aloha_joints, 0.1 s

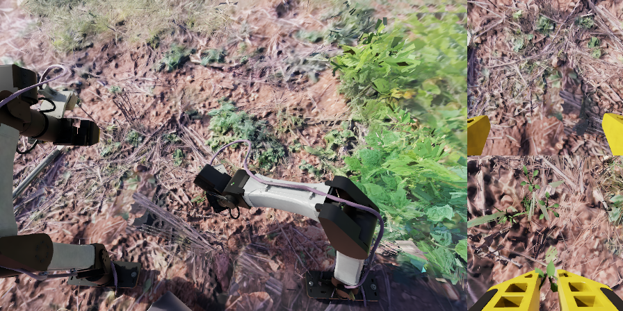R joints 63 107 76 -38 14 33, 228 13 112, 37 20 -91, 46 -89 -1, 13. L joints 12 78 99 -84 5 10, 278 392 346, 47 1 -88, 2 -100 -1, 94. Camera -122 -43 880, 56 3 -83, 5 -100 0
[0.217, 1.363, 1.735, -1.462, 0.086, 0.176, 1.00, 1.100, 1.869, 1.325, -0.659, 0.244, 0.579, 0.14]

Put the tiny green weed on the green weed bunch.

[0.217, 1.363, 1.735, -1.462, 0.086, 0.176, 1.00, 1.141, 2.010, 1.446, -0.586, 0.242, 0.480, 0.00]
